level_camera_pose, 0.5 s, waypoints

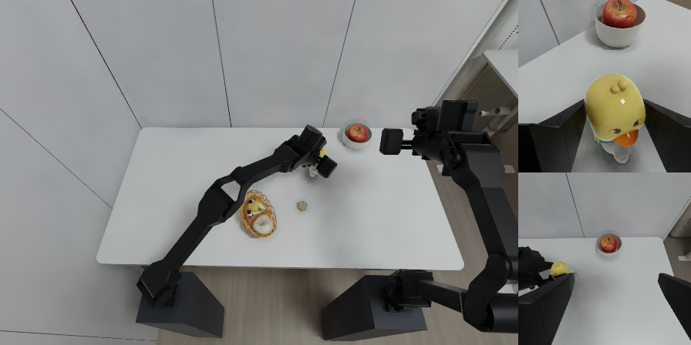R 378 567 479, 0 64 77, 100 3 -2, 82. L 202 817 612, 55 65 53, 69 0 -72, 48. Camera 908, -2 83 55, 100 2 0
R595642370500564577600503498082 L550704403555565553569500428048

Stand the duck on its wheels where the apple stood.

R595642370500564577600503498083 L556693379562565545559500419018
